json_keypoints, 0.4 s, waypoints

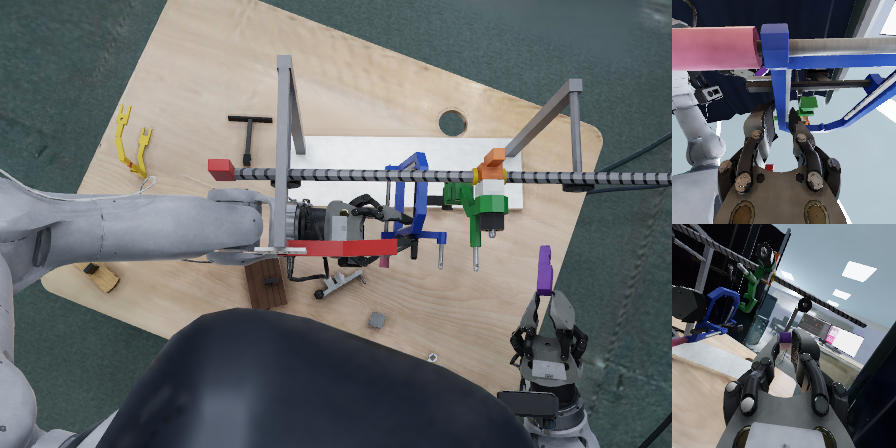R 327 -224 246, 74 49 45, 29 -85 44, 16. L 352 -36 219, 32 -94 13, 94 33 5, 15. Camera 193 9 1092, 15 6 -99, 37 -93 0
{"right": {"points": [237.6, -283.3, 192.1, 321.7, -209.2, 238.3, 332.1, -239.4, 254.1]}, "left": {"points": [313.2, 76.5, 203.5, 368.0, -30.4, 219.9, 335.5, -41.8, 218.0]}}

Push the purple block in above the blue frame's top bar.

{"right": {"points": [263.3, -283.7, 223.6, 311.9, -178.2, 255.3, 316.2, -187.3, 272.6]}, "left": {"points": [318.8, 54.7, 202.8, 370.8, -52.1, 222.2, 352.2, -59.4, 221.6]}}
